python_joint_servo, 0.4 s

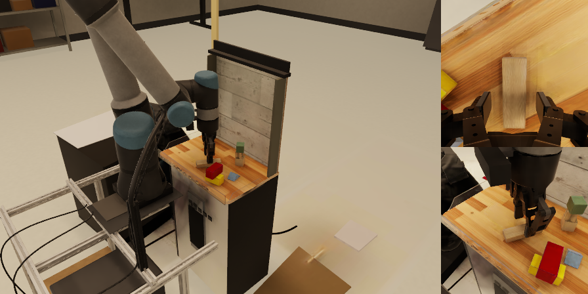R joints -210 -100 158 -148 -90 180, 269 -1 42, 0 -1 -100, 50 87 -1, 48. Camera -397 -818 713, 57 64 -52, 75 -66 0
arm.servo_j([-3.662, -1.752, 2.757, -2.578, -1.573, 3.144])
arm.gripper.move(0.048)

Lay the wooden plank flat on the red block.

arm.servo_j([-3.662, -1.661, 2.777, -2.689, -1.572, 3.144])
arm.gripper.move(0.049)
